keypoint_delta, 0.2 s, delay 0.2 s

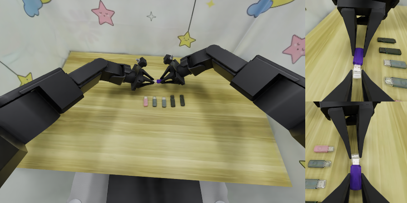R 53 498 388, -76 65 -2, -2 0 100, 17. L 2 501 384, 88 47 13, 15 -1 -99, 15. Base. Camera 547, 1 88 48, 100 -1 0

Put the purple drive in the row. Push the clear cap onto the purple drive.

R501500500498499518499499483 L503498502499498515504497486 B500500500
